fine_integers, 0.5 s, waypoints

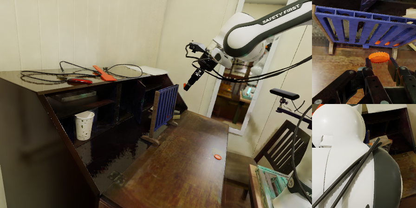R 487 -178 278, 44 -9 -89, 2 -99 11, 30. Camera 344 588 430, 33 -89 -33, -90 -39 16
48667,-17772,27816,29624,656,6933,2992

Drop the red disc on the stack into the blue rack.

54223,-18679,28671,30151,-802,8005,47
